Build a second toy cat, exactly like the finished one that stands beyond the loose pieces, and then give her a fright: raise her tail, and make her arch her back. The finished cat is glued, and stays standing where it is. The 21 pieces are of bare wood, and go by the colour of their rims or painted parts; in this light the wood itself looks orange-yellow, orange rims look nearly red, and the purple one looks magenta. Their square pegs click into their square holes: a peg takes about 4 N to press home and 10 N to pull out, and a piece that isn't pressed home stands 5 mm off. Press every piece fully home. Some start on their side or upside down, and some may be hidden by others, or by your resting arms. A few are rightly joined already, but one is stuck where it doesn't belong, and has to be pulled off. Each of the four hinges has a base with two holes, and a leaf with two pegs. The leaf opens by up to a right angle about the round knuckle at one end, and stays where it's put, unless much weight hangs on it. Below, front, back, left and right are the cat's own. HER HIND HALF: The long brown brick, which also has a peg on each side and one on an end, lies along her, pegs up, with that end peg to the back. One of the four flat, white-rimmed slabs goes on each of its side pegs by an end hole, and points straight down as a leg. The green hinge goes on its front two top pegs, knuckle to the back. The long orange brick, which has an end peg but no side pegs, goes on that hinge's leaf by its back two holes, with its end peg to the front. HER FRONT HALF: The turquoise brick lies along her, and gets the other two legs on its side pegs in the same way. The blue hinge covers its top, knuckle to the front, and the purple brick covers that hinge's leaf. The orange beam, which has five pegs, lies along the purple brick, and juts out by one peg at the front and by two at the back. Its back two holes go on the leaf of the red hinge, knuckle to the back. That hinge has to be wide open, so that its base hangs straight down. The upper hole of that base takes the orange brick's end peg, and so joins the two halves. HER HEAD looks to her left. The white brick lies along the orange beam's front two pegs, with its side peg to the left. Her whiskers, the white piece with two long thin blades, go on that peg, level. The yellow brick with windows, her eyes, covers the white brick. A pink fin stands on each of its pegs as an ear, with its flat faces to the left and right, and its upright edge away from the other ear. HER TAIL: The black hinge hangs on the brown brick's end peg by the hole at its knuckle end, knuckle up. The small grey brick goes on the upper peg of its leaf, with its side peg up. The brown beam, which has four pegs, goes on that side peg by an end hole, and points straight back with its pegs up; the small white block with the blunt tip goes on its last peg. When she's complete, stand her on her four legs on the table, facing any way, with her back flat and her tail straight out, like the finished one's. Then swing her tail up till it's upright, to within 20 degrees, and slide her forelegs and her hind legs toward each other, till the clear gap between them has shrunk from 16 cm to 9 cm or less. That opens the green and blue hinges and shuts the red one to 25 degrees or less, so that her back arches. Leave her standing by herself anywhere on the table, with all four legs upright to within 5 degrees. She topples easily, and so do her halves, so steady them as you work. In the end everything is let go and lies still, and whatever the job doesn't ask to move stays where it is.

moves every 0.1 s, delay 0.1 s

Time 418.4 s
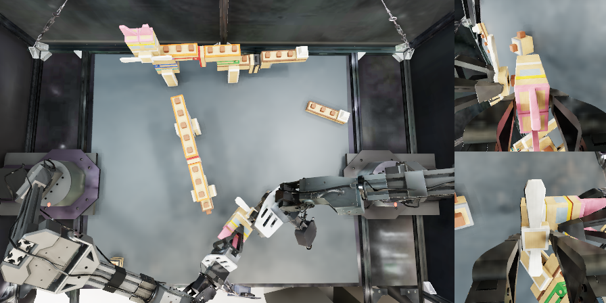C583 R518698224462587468440450437031 L510700216559548565461587471031

R499503499
R499503498
R499503498
R500501498
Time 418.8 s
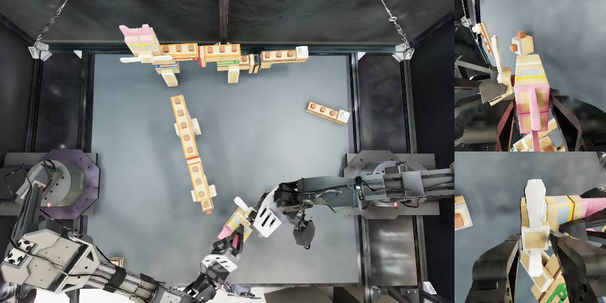C583 R518699224461587468440450437031 L510700216559548565461587471031

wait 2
R499502498
R498504497501498501490
R497505497 L501498500
R498506497 L502496501
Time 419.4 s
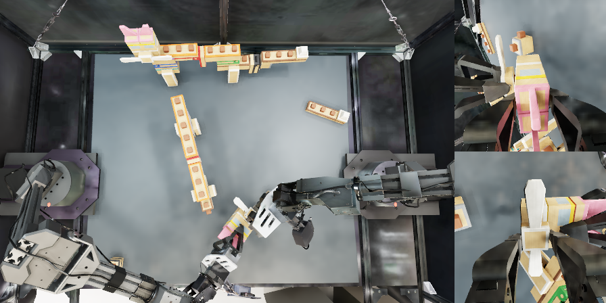C583 R517699224461587468441450437031 L510700216559548565461587471031

R498505497 L503494503
R499505498 L505491503
R499504498 L506489503
R499504498499500500490 L507487504
